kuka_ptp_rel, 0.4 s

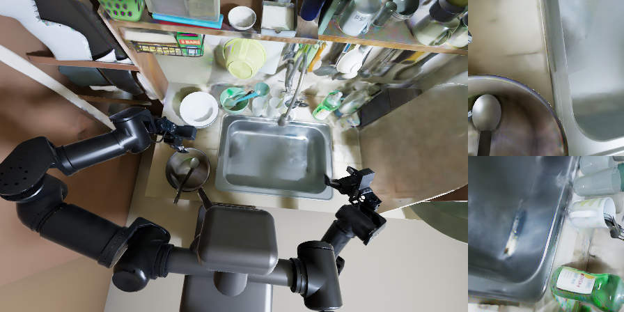R joints 18 -16 -41 -134 15 54 73, 355 -441 126, 76 28 -59, 37 -93 3, 107. L joints 56 114 44 -120 40 28 -54, 393 240 149, -3 -34 -94, -99 12 -2, 58. Camera 158 17 925, 25 1 -97, 11 -99 2

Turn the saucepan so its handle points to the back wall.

L: PTP_REL {A1 3.41, A2 1.28, A3 -0.17, A4 1.28, A5 -0.46, A6 -1.34, A7 2.75}
L: GRIP(56.3)
